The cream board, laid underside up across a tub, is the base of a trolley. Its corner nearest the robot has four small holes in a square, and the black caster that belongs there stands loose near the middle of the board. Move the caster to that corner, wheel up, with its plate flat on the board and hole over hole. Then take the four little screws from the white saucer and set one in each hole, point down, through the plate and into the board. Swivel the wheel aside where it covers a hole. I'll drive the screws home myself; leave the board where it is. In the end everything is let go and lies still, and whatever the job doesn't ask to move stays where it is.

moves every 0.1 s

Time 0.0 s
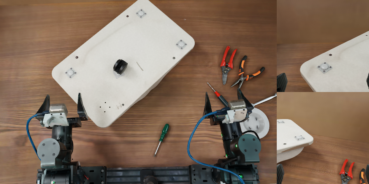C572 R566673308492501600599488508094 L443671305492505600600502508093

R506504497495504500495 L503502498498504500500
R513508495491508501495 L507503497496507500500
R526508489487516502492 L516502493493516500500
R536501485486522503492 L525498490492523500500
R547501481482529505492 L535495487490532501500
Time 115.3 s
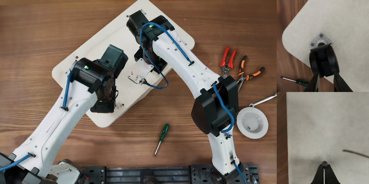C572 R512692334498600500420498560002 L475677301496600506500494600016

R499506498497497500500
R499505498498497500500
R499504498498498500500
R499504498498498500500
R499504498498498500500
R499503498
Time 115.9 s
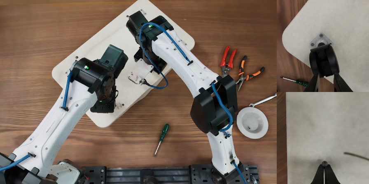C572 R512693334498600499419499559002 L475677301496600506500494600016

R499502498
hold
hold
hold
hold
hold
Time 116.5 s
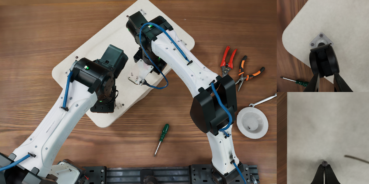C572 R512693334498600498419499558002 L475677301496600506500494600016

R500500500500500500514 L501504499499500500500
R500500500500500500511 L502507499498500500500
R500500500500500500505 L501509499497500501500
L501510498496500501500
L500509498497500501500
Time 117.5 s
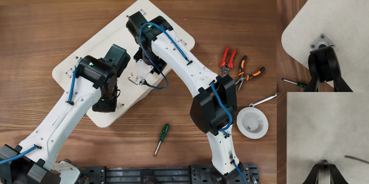C572 R512693334498600498419499558013 L475680301494600502501498600016

L500505498
L500505498
L500505498
L500505498
L500505498
L500505498
R501495501501500501500 L500505497498504500500
R502490502502500502500 L500505496498509500500
R502484502504501503500 L500505496498514501500
R502478502505501504500 L500505495498518501500
R507477500505505504500 L499505495498516501500
R512477498506508504500 L498505496498514501500
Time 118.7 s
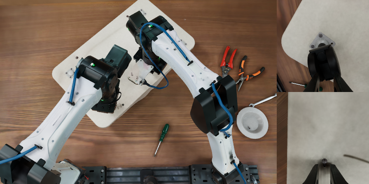C572 R512692333497600498419498558013 L476680301494600501515500599016

R525483492505518503500 L498504495498515501500
R535491486503527503500 L497504495498517501500
R549499481501538502500 L496504494498522501500
R557502479501545502500 L496504494498527502500
R559503476501549502500 L495504493497531502500
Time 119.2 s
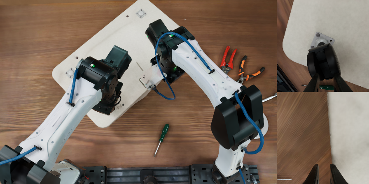C572 R527693326496600500443497582013 L477680300495600501538501592016

R558504475501551502500 L495504493497533502500
R558506474501552502500 L494504492497537503500
R558508474501552502500 L493504492497540503500
R558508474501552502500 L491504493497542503500
R557509474501551502500 L490504493497543503500
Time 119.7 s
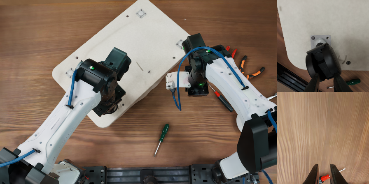C572 R550698315496600502502498600013 L477680299495600501574503567016

R556509473502551502500 L490504493497544503500
R555510473502550502500 L490504494497545503500
R554511472502550503500 L490504494497545503500
R554512473503550503500 L489504495497544503500
R554513472502549502500 L489504495497541503500
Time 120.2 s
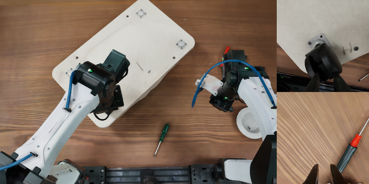C572 R573704305496600504561499579013 L477680297495600502598504519016

R553513472502549502500 L488504496497538503500
R553513471503548502500 L488504497497532503500
R552513471503548501500 L489504497497527503500
R549513472503545501500 L490504497498520503500
R547513473503543501500 L490504496498515502500
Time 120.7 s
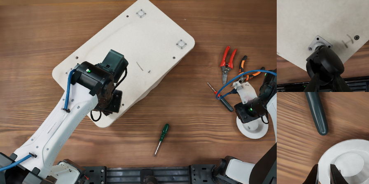C572 R596709295499600508596499528013 L476680296495600502598505483016

R540512475502538501500 L491504496498509502500
R534512477502534501500 L491504496498505502500
R524514480500527502500 L491504497499502502500
R517516481498523503500 L492504497
R506517484497516504500 L492504496
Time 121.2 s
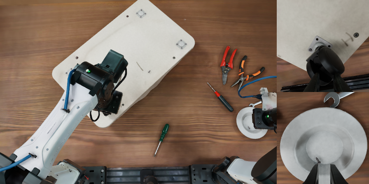C572 R609713289501600509600500492013 L475680296495600502597506477016

R500517487496511505500 L492504496
R497512490497507504500 L492504497
R498508492499505502500 L492504497
R500504494500505500500 L492504496
R500503494500505500500 L492504496
R500503494500504500500 L492504497
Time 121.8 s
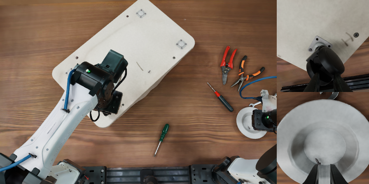C572 R609716288497600505599503487013 L475680296495600502597506477016

R500503494500504500500 L492504497
R499503495500503500500 L492504497
R499501497 L492504496
R500500498 L492504497
L492504496
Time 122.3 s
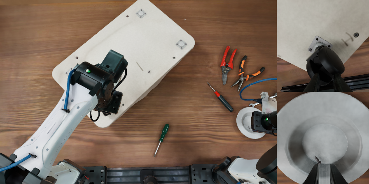C572 R608717286497600505599504484013 L475680296495600502597506477016

R501498500 L492504497
R501498501 L492504497
R501498501 L492504497
L492504497
L492504497
L492504497
L492504497
R499502503501500501500 L491501497500500501500
R498505505502500503500 L491498497502500500500
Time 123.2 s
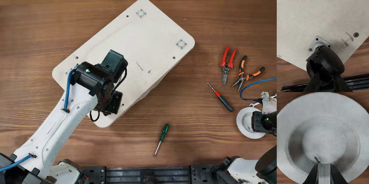C572 R609717287498600506599503484013 L475680296495600502597506477016

R496508507502500504500 L491495496503500499500
R493511506501499506500 L491493497504499499500
R492513502498499507500 L493487498507499497500
R492513499497499506500 L495481499510500496500
R494510499498499504500 L502482506514502495500
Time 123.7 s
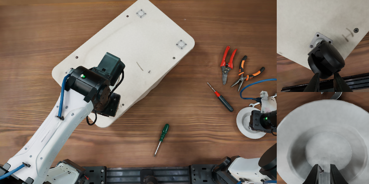C572 R608719288494599508598508484013 L475678295497600507597504476016

R495507500498499503500 L509487513515504495500
R495506499498499503500 L520495524519507494500
R495506498498499503500 L529499531522511493500
R496506498498499503500 L539501539527514491500
R495506498498499503500 L544501544530516489500
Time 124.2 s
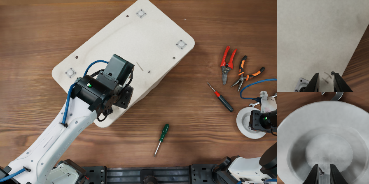C572 R607720288492599508598509484013 L490678311515592537594499465016

R496504499 L543504543529516489500
R498502499 L540508540527516490500
L533517533522515491500
L528525526517514493500
L520526516511511495500
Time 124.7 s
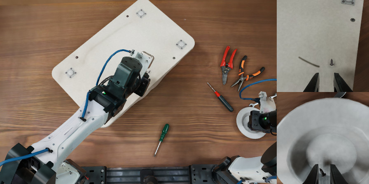C572 R607721288491599507598510484013 L507683329539567564586499449016

L515523512508509497500
L508516507504506499500
L504512505502504500500
L501504503
L500499502
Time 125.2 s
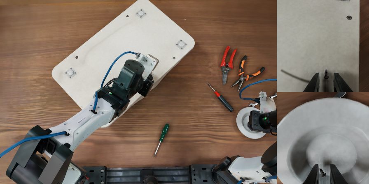C572 R607721288491599507598510484013 L511690331544564563583499444016

L498497502
L498496502
L498496502
L498496502
L498497502
L497497502
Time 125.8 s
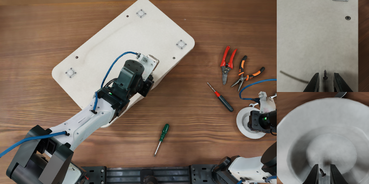C572 R607721288491599507598510484013 L511690331545563563582500443016

L497497502
L498497501
L499497501
L500497500
L500496501
L500496500
L500497500
L500497500
L500497500
L500497500
L500498500
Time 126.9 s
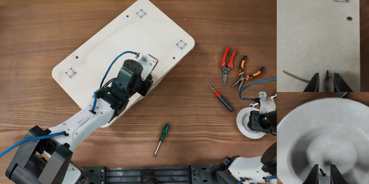C572 R607721288491599507598510484013 L511690332545563564582500443016

hold
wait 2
R500501500 L502503501
R500502499499500500500 L503505501499501499500
R499503498 L503508501
R498503498498500501500 L502512499497501501500
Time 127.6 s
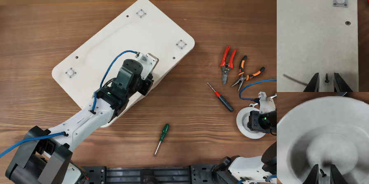C572 R606721288490599506598511484013 L511688332546561565582499443016

R498503497 L501514499496500502500
R499504498498500501500 L500516499496500502500
R499504498498500501500 L500518499496500502500
R498504497 L500519499495500503500
R499504498 L500518499495500503500
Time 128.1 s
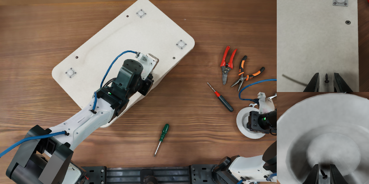C572 R606722287489599505598511484013 L511689332546561564582499443016

R498504497 L500516499496500502500
R498504497 L500514499496500502500
R498504497 L500515499496500502500
R498504497 L500514499496500502500
R498504497 L500512499497500502500
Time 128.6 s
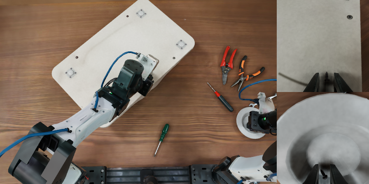C572 R606722287489599505598511484013 L511692332545563563582499443016

R498504497 L500506499
R498504497 L500503499
R498504497 L500502499
R498504497 L500502499
R498504497 L500502500
R498504497 L500502500
R498504497 L500502500
R498504497 L500502500
R498504497
R498504497
R498504497
R498504497
R498504497
R498504497
R498504497
R498504497
R498504497498500501495 L500502499499500500495
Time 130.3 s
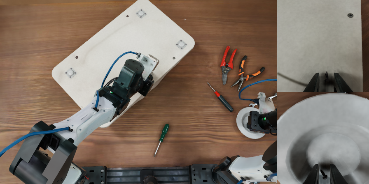C572 R606722287489599505598511484011 L511692332545564563582499443015

R498504497498500501495 L500501499500500500495
R498504497498500502495 L500501499500500500494
R498503498498500502495 L501502498500501500495
R497503498498500502495 L501502498499501500495
R498503498499500501495 L501502498499501500495
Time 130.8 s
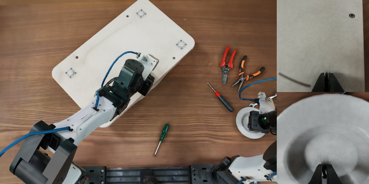C572 R606722287489599504598511484006 L511692333544564563582500443004

R498503498499500501495 L501501498
R498503498499500501506 L501502498
R497503497 L501501498
R497503497 L501501498499501499506
R497503497 L501501498
R497503497 L501501498
R497503497 L501501498
R497503497 L501501498
R497503497 L501501498
R497503497 L501502498
R497503497 L501501498
R499499499500501500500 L502497497501501499500
R502495501502501498500 L503492497
R504490503504501496500 L502485497503501498500
R506485505506501494500 L502477498505500497500
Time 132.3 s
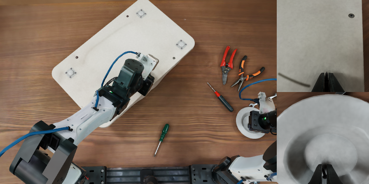C572 R607721288490599505598511484006 L511692332545564562582499443004

R501479509507502493500 L501471499503497498500
R494477512506502494500 L501467500501494499500
R476476517504506496500 L497464502499489501500
R460474521501509498500 L493462504498485502500
R446470526500515498500 L481464504495479503500
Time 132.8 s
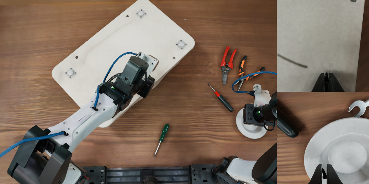C572 R598713294494599509599507485006 L508692327535577553586497449004

R441468530500520497500 L471465504492474504500
R440466537501524496500 L464466503489469504500
R440466541502527496500 L461467503488466503500
R438468541502528496500 L460470506487464501500
R437473539501529497500 L459476506485464500500
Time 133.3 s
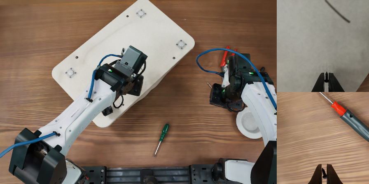C572 R567703307496600508596506471006 L492689319507595529598498482004

R436476538500529497500 L460480504483465498500
R435477538501529497500 L463482503483466495500
R434476540502528497500 L466484502484467492500
R434476539502527498500 L468486500484469490500
R436476539502525498500 L474487501486473489500
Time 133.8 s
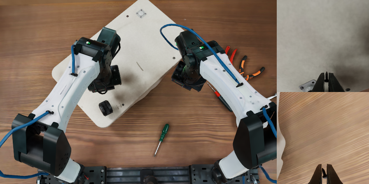C572 R537695321498600504586504449006 L474687314503600493596499527004

R438477537502524498500 L479488502489477489500
R445480533503521498500 L487490502492483491500
R452482529504519499500 L492492502494487492500
R464485524504516498500 L497494503496491494500
R471487520503513498500 L499495504498493495500
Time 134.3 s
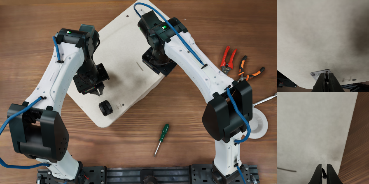C572 R515689332499600502575502433006 L469688310516595474588498547004

R482496514502510497500 L500496504498495496500
R490505510501507496500 L500496504498496496500
R497508505500505496500 L501498503498496496500
R499507504500503496500 L503499502498497497500
R500503503501502496500 L503499502499498497500
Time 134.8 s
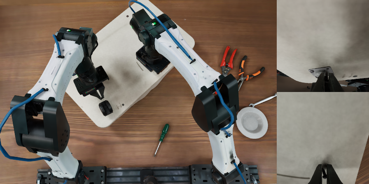C572 R512693334501600499570498429006 L470690307523590464586499551004

R500502503502502497500 L502499502499498498500
R500499503503501497500 L501498504
R500498503503501497500 L499497506503499500500
R500498503502501497500 L498496507505500501500
R500498503503501497500 L497496507505500501500
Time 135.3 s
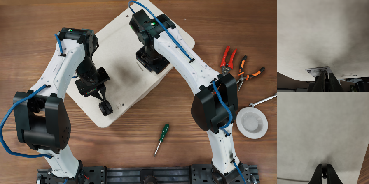C572 R512694334502600498570498429006 L471690306525588460585499552004

R500497503503501497500 L497495507505500501500
R500497503503501497500 L497495507505500501500
R500497503503501498500 L497495507505500501500
R500498502 L497496507505500501500
R500499502 L497496506504500501500
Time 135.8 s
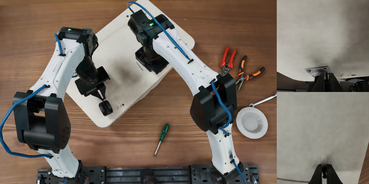C572 R512694335504600500569497428006 L471690306526588461585498552004

R500499501 L497497504504500501500
L498497503503500501500
L499497501
L499497500
L500497500
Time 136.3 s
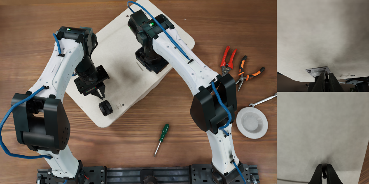C572 R512693335504600501569497428006 L471689307525590463585498552004

hold
hold
hold
hold
R500499499499500500514 L501500498498500499500
R500499499499500500507 L502501496497500499500
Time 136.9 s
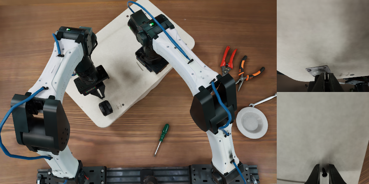C572 R512693335504600501569498428013 L471689307525590464585498553004

L502501494495499499500
L502502492493499499500
L503503492493499499500
L503505494493499498500
L504506494493499498500
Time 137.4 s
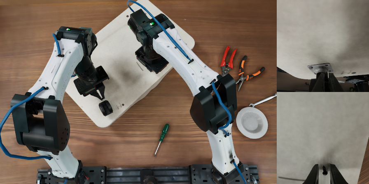C572 R512693335504600501569498428013 L471689306525589462585499553004

L504507494492499498500
L503507495493499498500
L503508495493500499500
L503508496493500499500
L503508496493500499500
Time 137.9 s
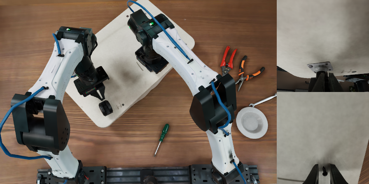C572 R512693335504600500569497428013 L471689306526588460585499553004

L503508496494500499500
L502506497495500499500
L502503497497500499500
L501501498
hold
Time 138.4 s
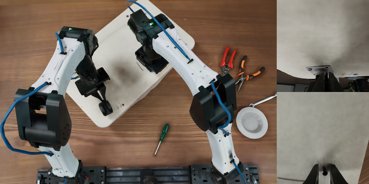C572 R512693335504600500569497428013 L472690305526586456584501554004

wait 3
R500495501502500501500 L500501499
R500490502503500502500 L501501499
R501484502504500502500 L501501499499500499500
R502477502506500503500 L501501499
R510474505505503503500 L501502499
R519471507505505503500 L501503499498500500500
R533469511504509502500 L501504499
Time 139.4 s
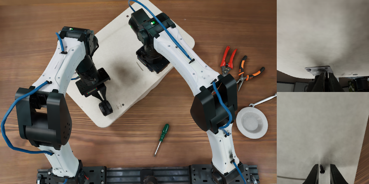C572 R514692335504600499568497427013 L472691305527585455584502554004

R547469516503513502500 L500505499
R548471517503514501532 L500504500498500500500
R543473515503512501532 L501504500
R529476510504508501516 L500505500
R521479508504506501500 L500504500499500500500
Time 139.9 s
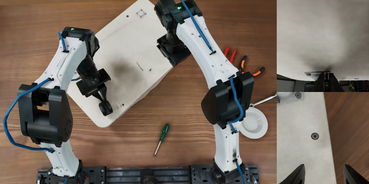C572 R529687340505600496556494417045 L472692305527584453584503554004

R513483505503503501500 L500503500
R509485504504502501500 L500503500
R507489503503502501500
R506491502503501501500
R506490502503501501500
R506490502503501501500
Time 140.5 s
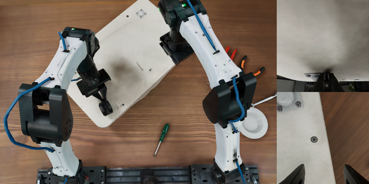C572 R531685341505600497554495416045 L472693305527584452584503554004

R505491501503501501500
R504491500
R502492499
R501497498
R501503498
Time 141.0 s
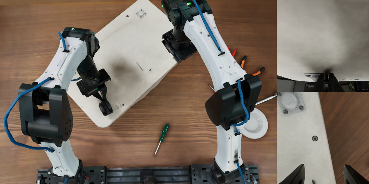C572 R532682341503600500554498416045 L472693305527584453584503554004

R501505498
R501504499
hold
hold
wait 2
L499500500500500500514
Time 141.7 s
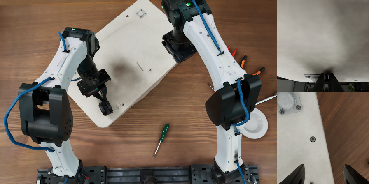C572 R532682341504600499554497416045 L472693305527584453584503554007

L500500500500500500512
L500500500500500500506
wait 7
L497497503502500501500
L495494505504501501500
L493491509506501502500
L493489512509501502500
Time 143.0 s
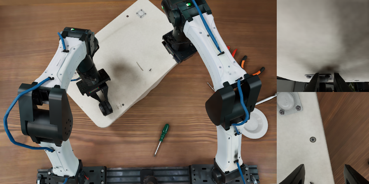C572 R532682341504600499554497416045 L472693305527584453584503554016

L491482516514501503500
L491476519519502503500
L493465515524501506500
L497455508526501508500
L503451495529499512500
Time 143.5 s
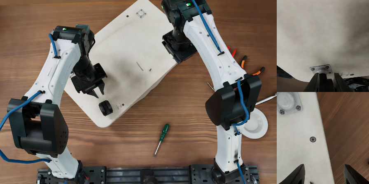C572 R532682341504600499554497416045 L469685309521594472585496553016

L508454485530498515500
L510466473527496516500
L508478470524493515500
L505489473518492514500
L502494479514492512500
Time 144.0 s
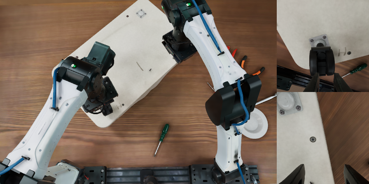C572 R532682341504600499554497416045 L475676298505600502586495550016

L499500490508493510500
L498504497504494508500
L497502501503496505500
L498500501502497503500
hold
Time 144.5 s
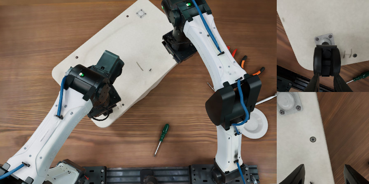C572 R532682341504600499554497416045 L474677297498600505584499554016

hold
hold
hold
hold
hold
